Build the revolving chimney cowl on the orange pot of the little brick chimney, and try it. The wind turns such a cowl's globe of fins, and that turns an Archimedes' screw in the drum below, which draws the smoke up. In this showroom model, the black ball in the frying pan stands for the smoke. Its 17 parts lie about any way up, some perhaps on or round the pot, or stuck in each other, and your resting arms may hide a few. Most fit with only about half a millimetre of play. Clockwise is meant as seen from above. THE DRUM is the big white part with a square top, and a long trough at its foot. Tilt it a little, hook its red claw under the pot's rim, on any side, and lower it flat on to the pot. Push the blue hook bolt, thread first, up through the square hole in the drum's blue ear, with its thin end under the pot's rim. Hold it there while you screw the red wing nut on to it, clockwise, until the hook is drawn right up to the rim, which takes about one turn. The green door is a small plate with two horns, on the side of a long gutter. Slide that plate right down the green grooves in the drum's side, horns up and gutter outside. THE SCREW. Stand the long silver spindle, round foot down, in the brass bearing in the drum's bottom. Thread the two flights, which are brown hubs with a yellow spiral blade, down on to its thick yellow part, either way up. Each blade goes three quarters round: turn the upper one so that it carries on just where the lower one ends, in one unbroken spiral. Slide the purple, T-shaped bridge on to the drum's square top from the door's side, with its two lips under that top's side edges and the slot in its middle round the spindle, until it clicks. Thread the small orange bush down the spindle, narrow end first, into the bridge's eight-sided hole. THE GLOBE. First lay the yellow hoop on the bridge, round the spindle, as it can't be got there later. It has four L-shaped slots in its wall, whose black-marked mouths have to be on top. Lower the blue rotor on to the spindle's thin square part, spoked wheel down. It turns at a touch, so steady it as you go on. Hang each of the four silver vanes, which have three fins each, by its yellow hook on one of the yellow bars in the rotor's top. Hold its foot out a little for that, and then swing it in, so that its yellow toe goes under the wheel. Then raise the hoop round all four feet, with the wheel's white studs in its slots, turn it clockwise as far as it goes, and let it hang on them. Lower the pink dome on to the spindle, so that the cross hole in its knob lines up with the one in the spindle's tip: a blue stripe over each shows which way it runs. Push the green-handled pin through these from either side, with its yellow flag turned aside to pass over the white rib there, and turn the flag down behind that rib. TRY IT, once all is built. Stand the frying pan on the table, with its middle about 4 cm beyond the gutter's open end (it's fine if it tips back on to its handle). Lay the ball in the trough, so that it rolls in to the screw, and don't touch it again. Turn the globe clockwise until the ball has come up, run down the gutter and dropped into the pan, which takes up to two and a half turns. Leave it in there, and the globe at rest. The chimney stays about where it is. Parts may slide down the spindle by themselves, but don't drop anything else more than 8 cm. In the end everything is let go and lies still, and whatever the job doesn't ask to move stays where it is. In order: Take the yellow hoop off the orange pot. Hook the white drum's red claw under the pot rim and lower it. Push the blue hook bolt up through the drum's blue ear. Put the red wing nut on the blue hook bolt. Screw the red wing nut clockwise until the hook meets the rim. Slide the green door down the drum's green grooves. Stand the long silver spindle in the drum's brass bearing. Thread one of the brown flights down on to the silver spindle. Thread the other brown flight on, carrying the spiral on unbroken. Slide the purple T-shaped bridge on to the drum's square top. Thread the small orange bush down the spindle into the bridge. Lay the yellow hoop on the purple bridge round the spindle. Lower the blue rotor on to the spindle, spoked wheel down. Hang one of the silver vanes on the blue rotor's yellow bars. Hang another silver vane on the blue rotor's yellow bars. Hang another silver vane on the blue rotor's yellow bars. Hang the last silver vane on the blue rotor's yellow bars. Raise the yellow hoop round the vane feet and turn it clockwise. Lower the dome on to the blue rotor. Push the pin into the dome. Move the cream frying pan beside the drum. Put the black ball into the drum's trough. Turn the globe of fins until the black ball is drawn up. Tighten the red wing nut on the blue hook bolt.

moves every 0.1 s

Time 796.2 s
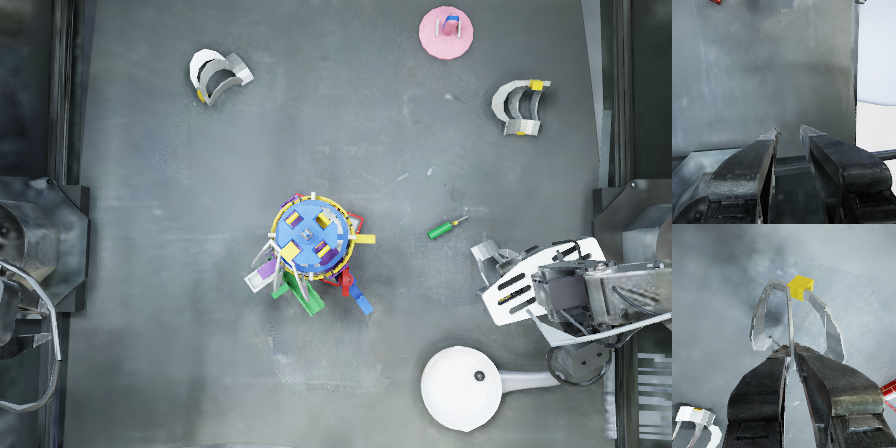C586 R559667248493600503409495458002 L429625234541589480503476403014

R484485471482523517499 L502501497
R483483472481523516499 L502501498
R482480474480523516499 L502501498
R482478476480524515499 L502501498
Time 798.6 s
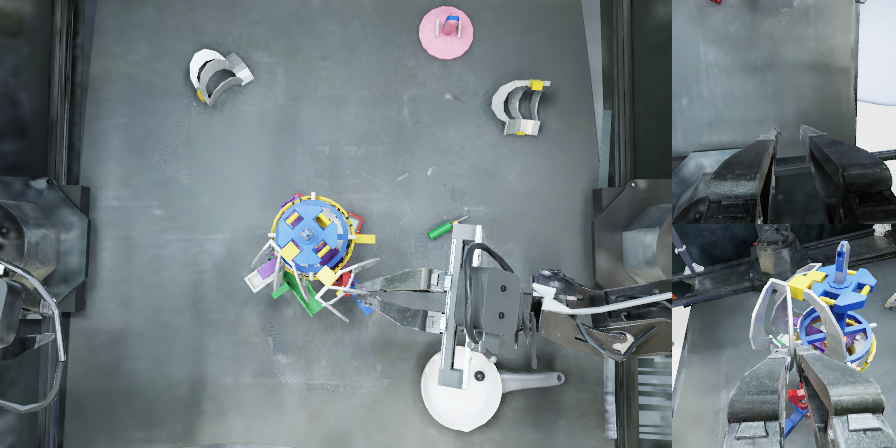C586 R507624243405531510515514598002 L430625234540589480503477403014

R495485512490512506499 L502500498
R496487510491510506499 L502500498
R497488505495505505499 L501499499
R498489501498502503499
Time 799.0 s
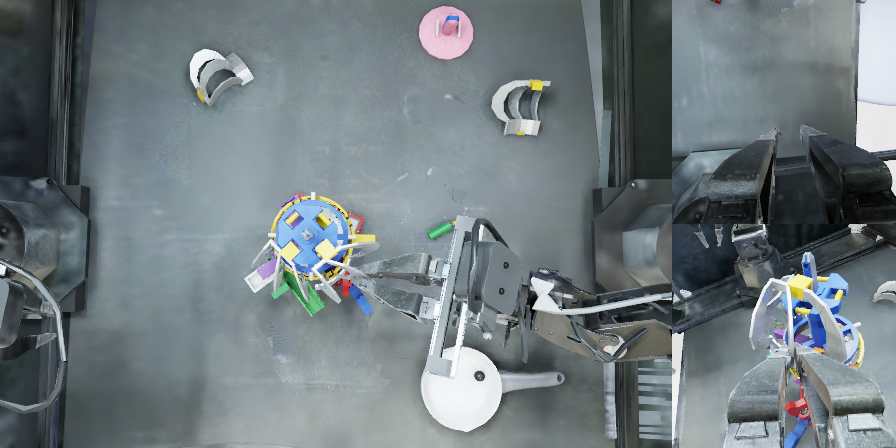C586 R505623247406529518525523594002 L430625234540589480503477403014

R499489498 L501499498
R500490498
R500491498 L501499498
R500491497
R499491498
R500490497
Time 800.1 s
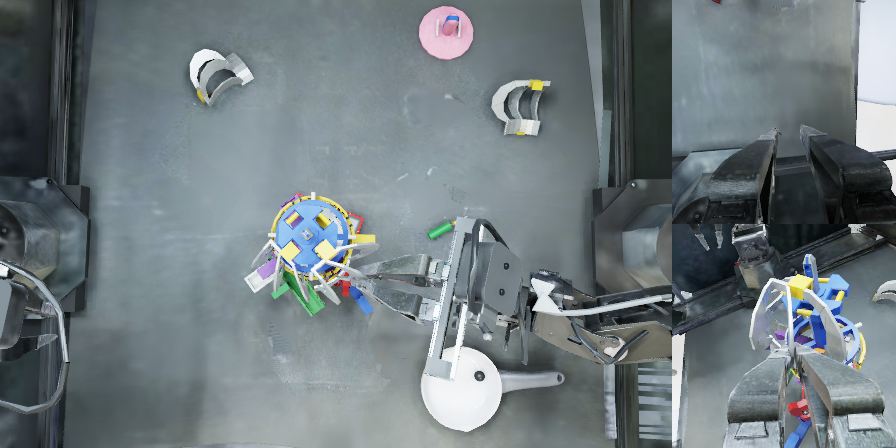C586 R505623247406529518525524594002 L430625234540590480503477403014

R500492500
R500492499
R500492499
R500494499
R500494500
R500492499
R500493500
R500493500
R500493500
R500492499
R500492499
R500493500
R500496498
R499498498500501503499
R500502498
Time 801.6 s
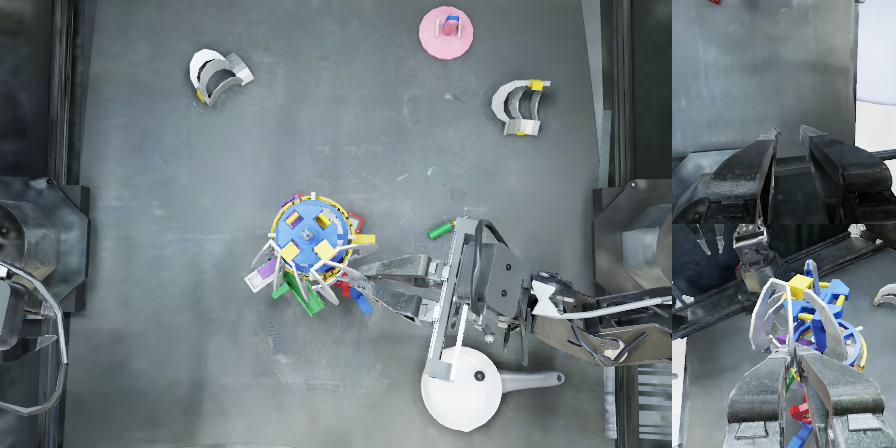C586 R505622247405526519525525593002 L430625234540589480503476403014

R500505497
R502507499
R503508503500498499499
R503507503
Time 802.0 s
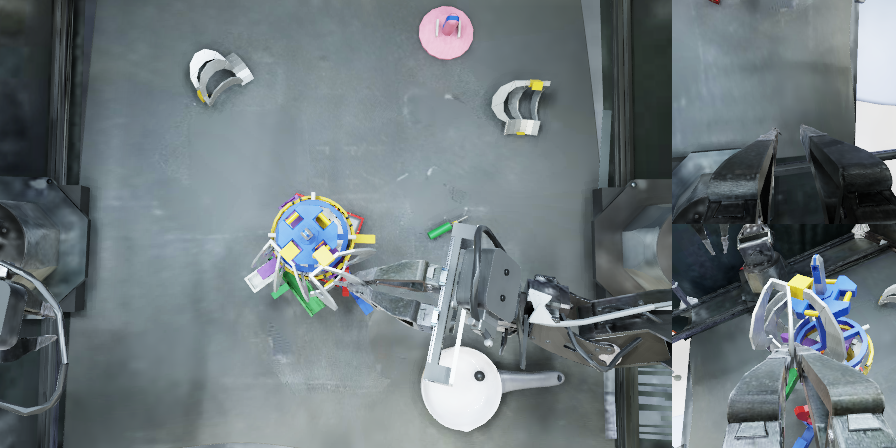C586 R505623245405526517524525594002 L430625234540589480503476403014

R503505504
R503503504
R503502504
R503503504
R503502504
R503502504
R503503503
R503502504
R503502504
R503503504
R503503504
R503502504
R503502504
R503503504
R503502504
R503502504
R503503504
R503502504
R502502504
R503503504
R503503504
R503502504
R503503504
R502502504
R502504504500503499499
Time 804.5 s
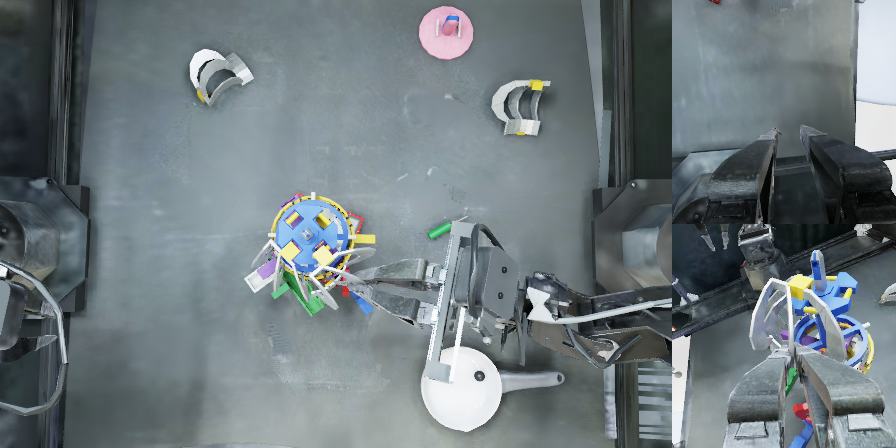C586 R505623246405526517524525594002 L430625234540589480503476403014

R501505504500504499499
R501506504
R503507503501499499499
R503504502
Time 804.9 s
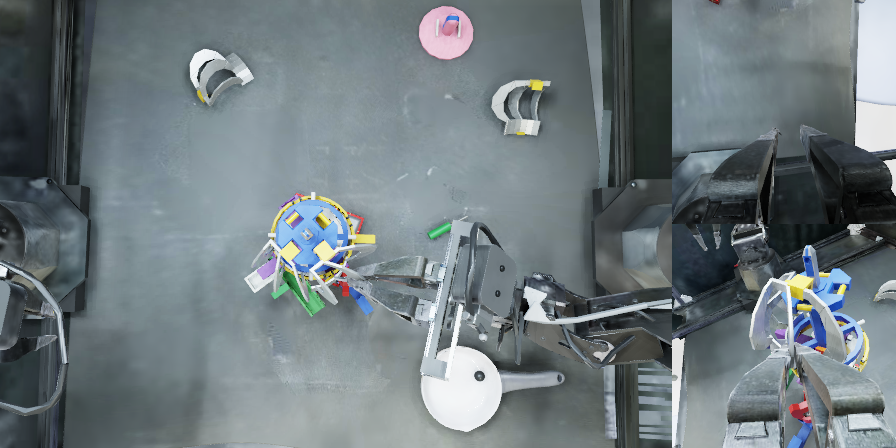C586 R505624247405526519526525593002 L430625234540589480503476403014

R503505503
R503502504
R503503505
R503504504
R503502504
R503502504
R503502504
R503502504
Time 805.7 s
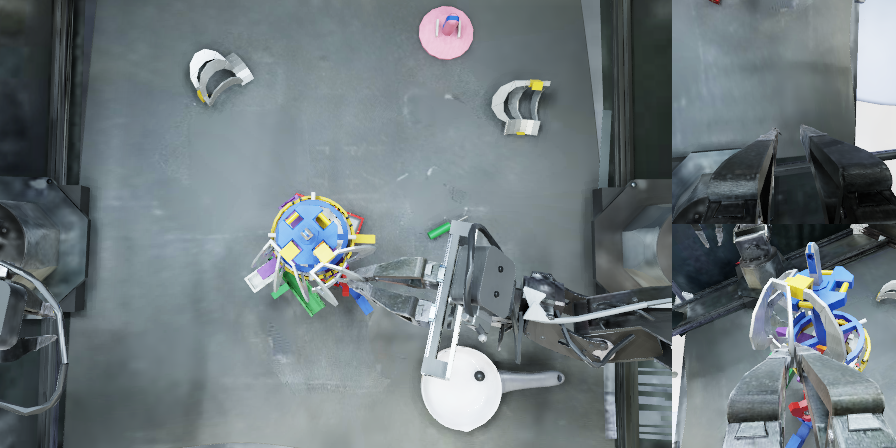C586 R505625246405527518525524594002 L430625234540589480503477403014

R503502504
R503502503
R502502504
R502500503
R502501503
R502501503
R502501503
R502500502
R502500502
R502501502
R502500503
R502501503
R502500502
R502500503
R502500502
R502500502
R502501503
R501499502499500501499
R500497502
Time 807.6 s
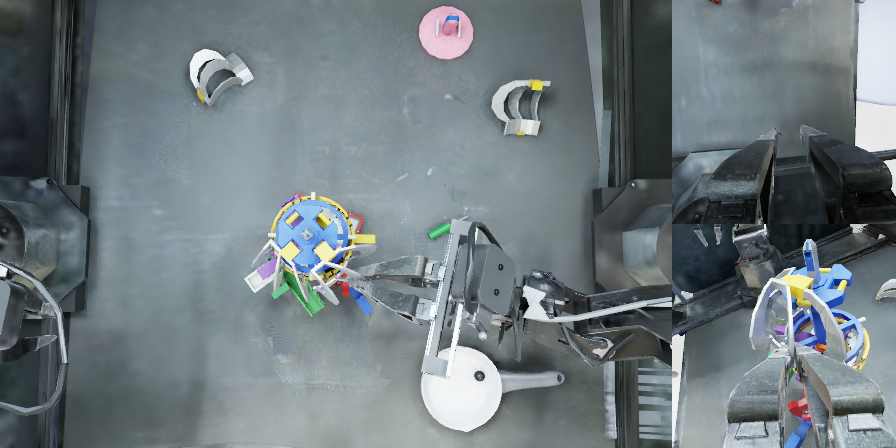C586 R505625246405527518525525594002 L430625234540589480503477403014

R500496501
R500497501
R500497502
R500497502
R500497502
R500497502
R500497502
R500497501
R500497501
R500496501
R500497502
R500497502
R500497502
R500497501
R500497501
R500497502
R500497502
R500497501
R500497502
R500497501
R500497501
R500496502
R500496502
R500497501
R500497501
R500499502
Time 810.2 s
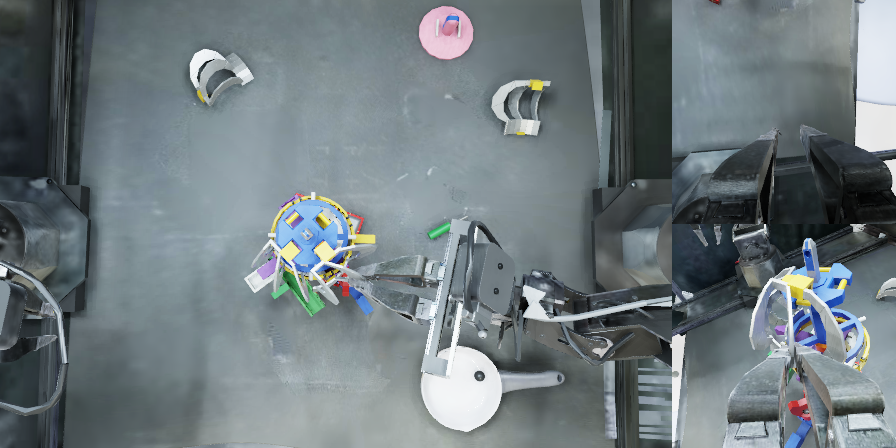C586 R505626246405527518524525594002 L430625234540589480503477403014

R501502501
R501503502501500500499
R502506501
R501508500
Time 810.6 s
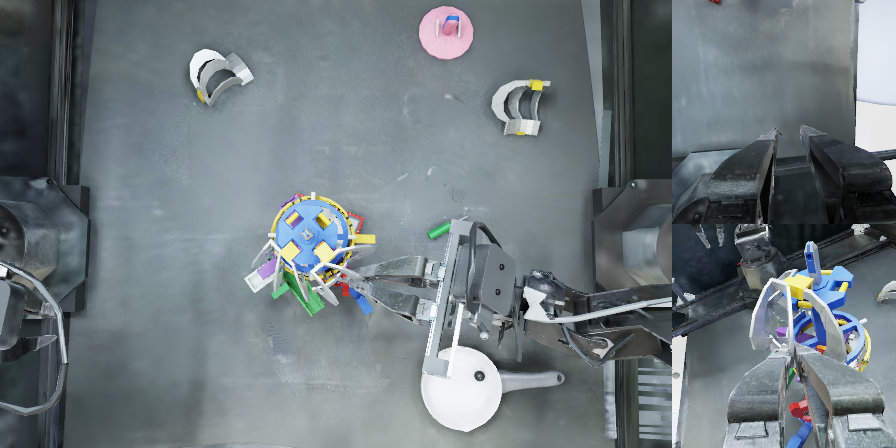C586 R505625246405526517524525594002 L430625234540589480503477403014

R502507502500499499499
R504505504500497499499
R504504505500496499499
R504502506501496499499
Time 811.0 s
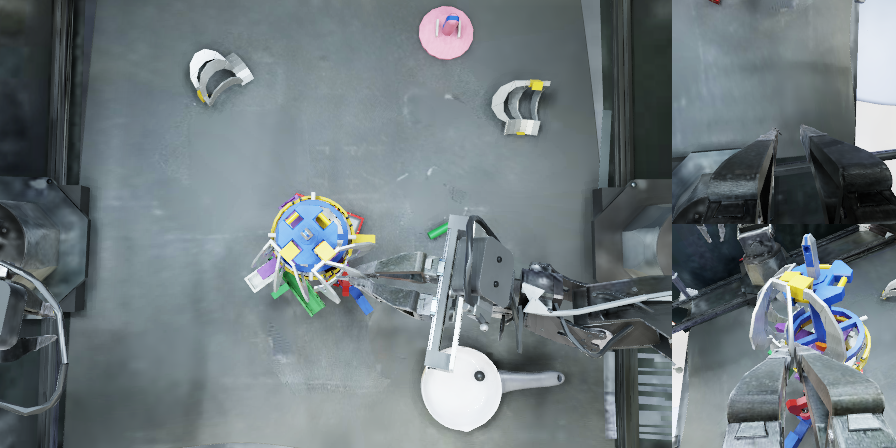C586 R505626247405527514521525594002 L430625234540589480503477403014

R505501505501495500499
R505502504501495499499
R504500504502497499499
R502499503503498498499
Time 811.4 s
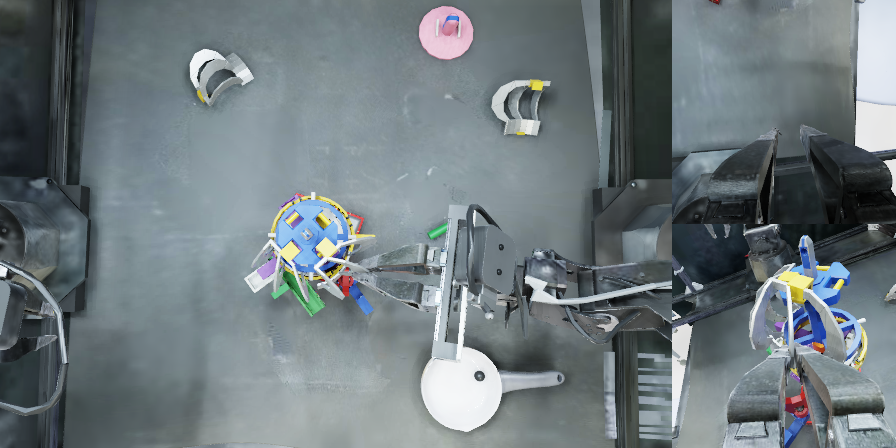C586 R506626248404527510517524596002 L430625234540589480503477403014

R502500502503498498499
R502500502503499497499
R501498503503499498499
R501498503502500498499
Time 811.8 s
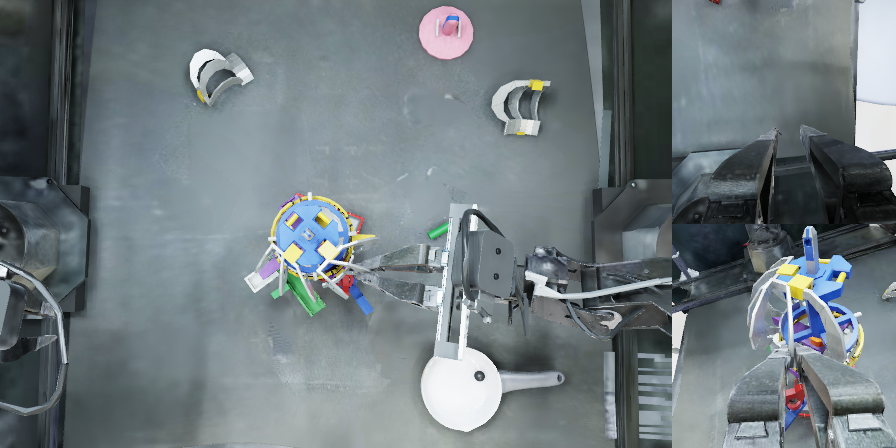C586 R507628248405531509515519597002 L430625234540589480503477403014

R500496504502500499499
R500495503502499499499
R500496501502499498499
R499495500503500498499
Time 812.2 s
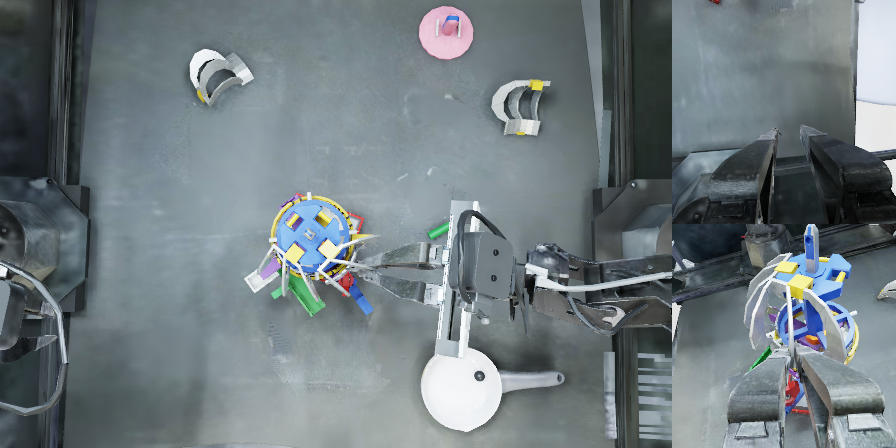C586 R507628249406533508514515598002 L430625234540589480503477403014

R499496500503500498499
R500496499502500498499
R500497498501500498499
R500497498501500498499
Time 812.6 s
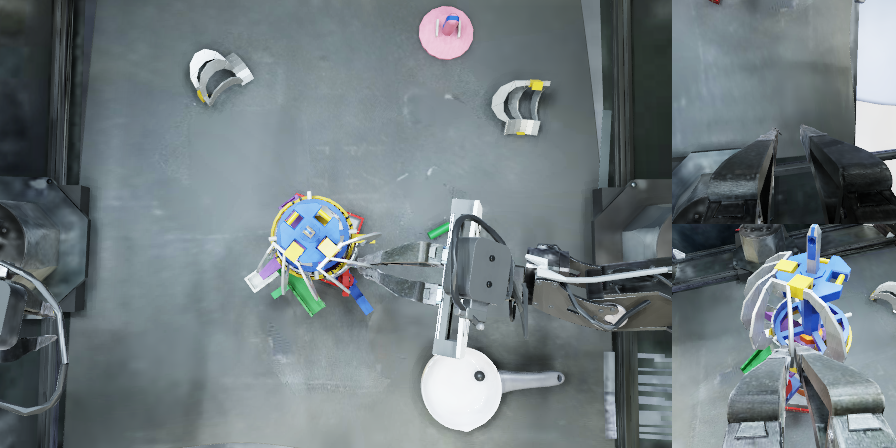C586 R508628250408537511515509599002 L430625234540589480503477403014

R500500500
R501502502499499499499
R501503501500497499499
R501503502500497499499
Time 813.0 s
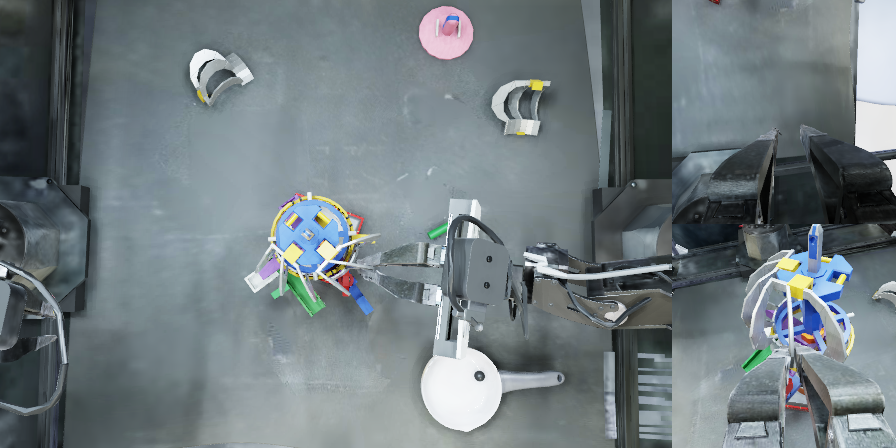C586 R507628249408538508512509599002 L430625234540589480503477403014

R501504502
R501506501501499500499
R501506500
R501508501501500500499
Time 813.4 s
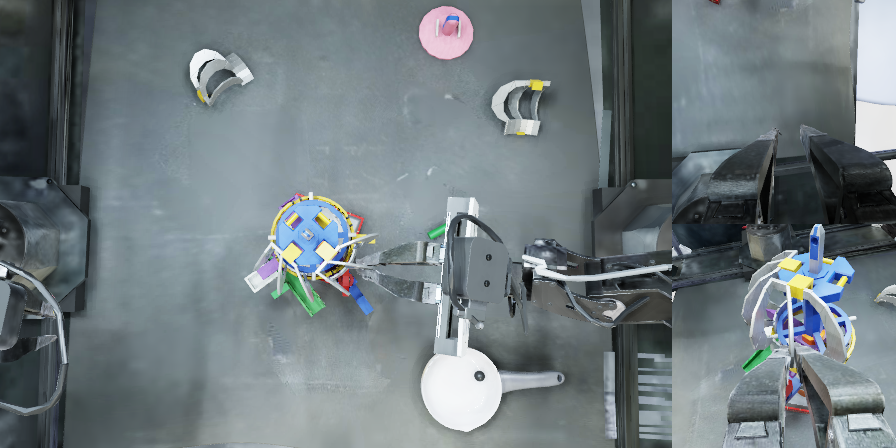C586 R507628249407536507511508599002 L430625234540589480503477403014

R501508501503501502499
R500507501505501504499
R500507501505501506499
R500507499505500506499
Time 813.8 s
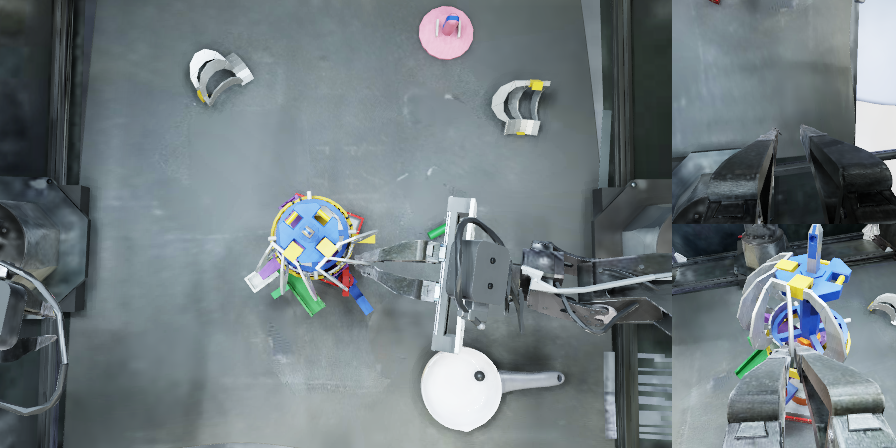C586 R507629250405530510512505599002 L430625234540589480503477403014

R499507499506500506499
R499506501507501506499
R500507503505501503499
R501507503503500500499
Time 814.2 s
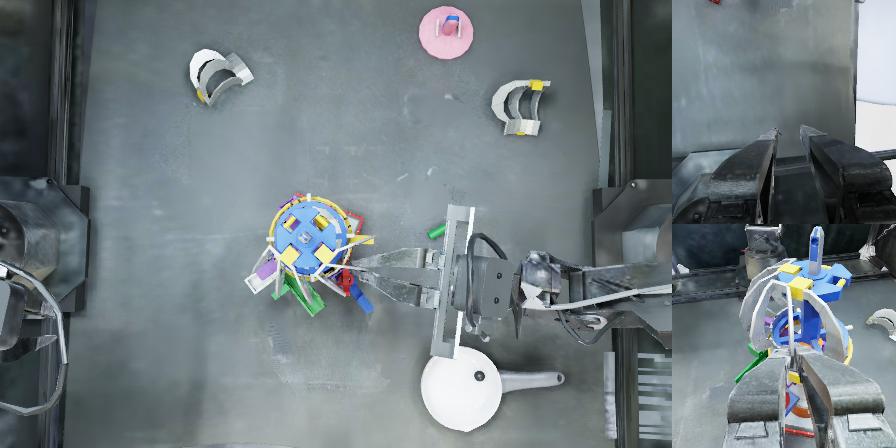C586 R506629249403523511512501599002 L430625234540589480503477403014

R502507504
R502508503
R501507504
R502507504
R502506503
R502507503
R502505503499502498499
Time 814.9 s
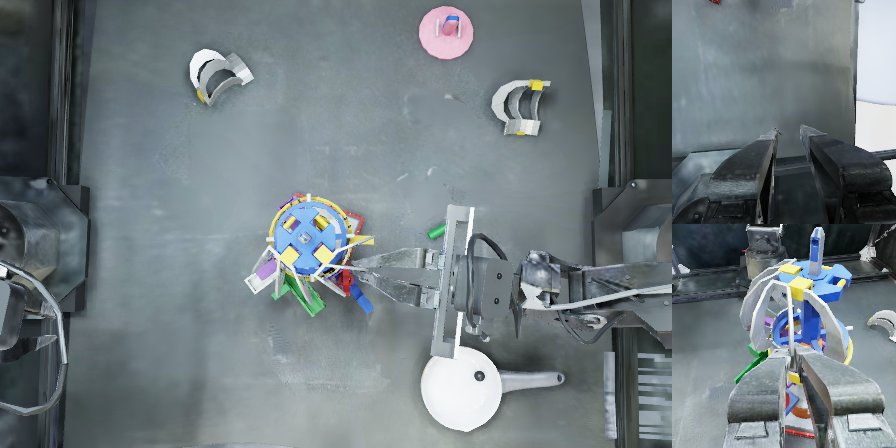C586 R506629249403523511512501599002 L430625234540589480503477403014

R501503500497503496499
R501502499495503495499
R501500497494503495499
R501501495497501499499
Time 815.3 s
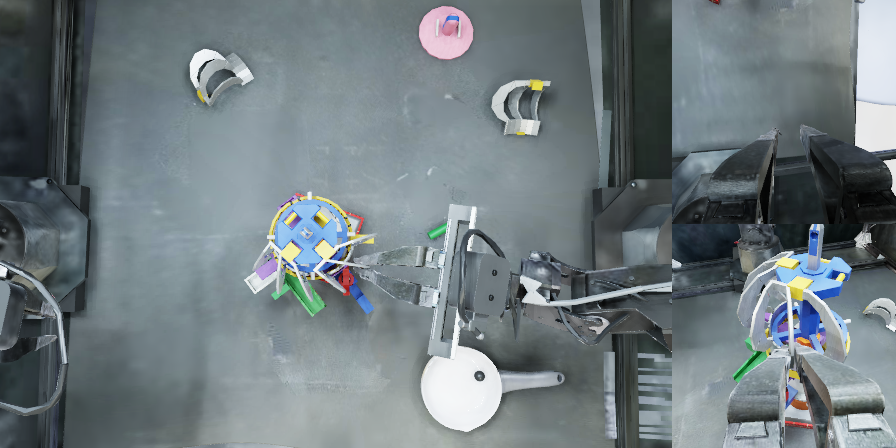C586 R506630250405528514515503599002 L430625234540589480503477403014

R500503497500500503499
R499504499503500505499
R500506500505500505499
R500507499506500505499
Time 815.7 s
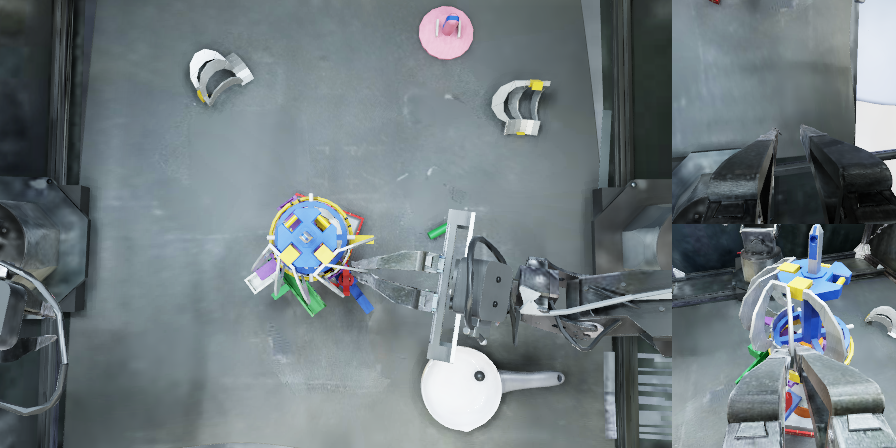C586 R506630249404523514515503599002 L430625234540589480503477403014

R500506502507500505499
R500506502505500503499
R501507503503500501499
R501507503
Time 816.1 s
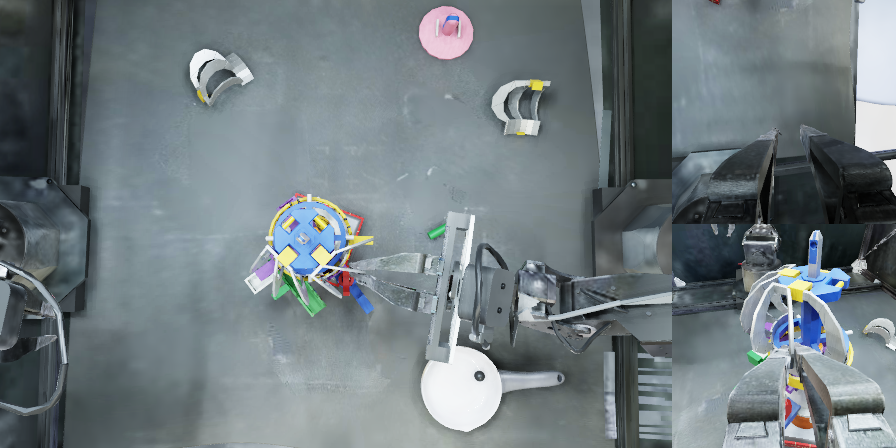C586 R505629248402516515515500599002 L430625234540589480503477403014

R502507503
R502507502
R502507502
R502507503
R502508503
R502507503
R502503501498501496499
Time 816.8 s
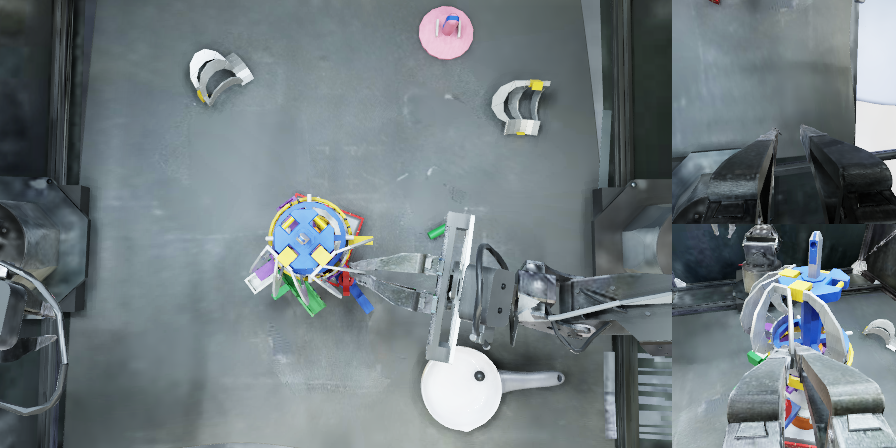C586 R505630248402516515515499599002 L430625234540589480503477403014

R502500499495502495499
R502497498492502494499
R502495495490502494499
R501491494493501497499
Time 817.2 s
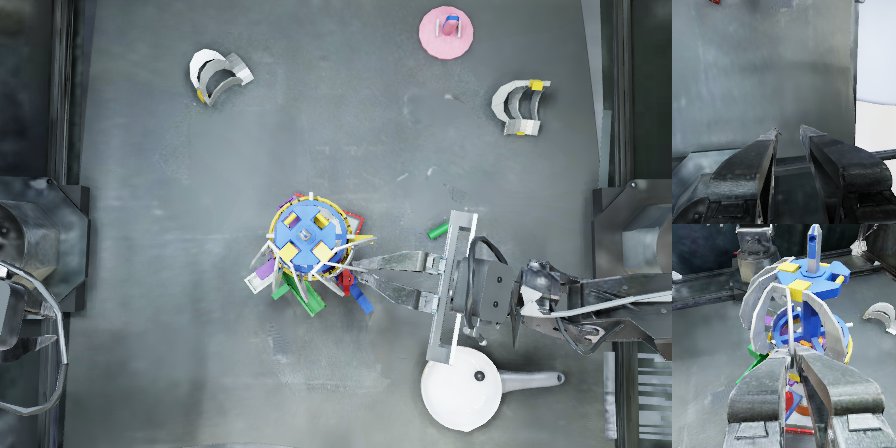C586 R506629249404524516518505598002 L430625234540589480503477403014

R501487496495501499499
R499483497
R499482497
R499489496497500504499
